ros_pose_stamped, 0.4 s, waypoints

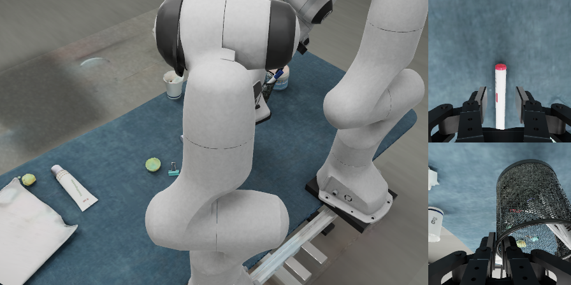R 434 -329 163, 18 71 -68, -98 17 -8, 7. L 320 -123 74, 14 -3 -99, 18 98 0, 31. Camera -274 504 963, 51 -45 -74, -66 -75 0
right_pose: {position: {x: 0.4342, y: -0.3287, z: 0.1627}, orientation: {x: -0.601, y: 0.691, z: 0.229, w: 0.330}}
right_gripper: {position: 0.0065}
left_pose: {position: {x: 0.3202, y: -0.1234, z: 0.0735}, orientation: {x: 0.088, y: 0.994, z: -0.007, w: 0.070}}
left_gripper: {position: 0.0307}

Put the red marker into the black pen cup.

right_pose: {position: {x: 0.4342, y: -0.3287, z: 0.1628}, orientation: {x: -0.601, y: 0.691, z: 0.229, w: 0.330}}
right_gripper: {position: 0.0000}
left_pose: {position: {x: 0.3160, y: -0.1233, z: 0.0341}, orientation: {x: 0.094, y: 0.993, z: -0.003, w: 0.072}}
left_gripper: {position: 0.0306}
